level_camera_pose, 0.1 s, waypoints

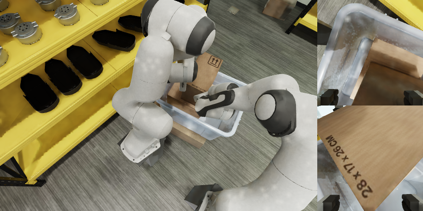R 287 932 509, -16 89 42, 94 0 34, 75. L 157 934 605, 9 100 -1, 16 -1 99, 75. Camera 1377, 0 91 42, 100 0 0
R572733377484589542594500534075 L539734401509600499516499599075

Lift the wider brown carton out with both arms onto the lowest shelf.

R572738381483588543593500536076 L541739404510599498516500599076
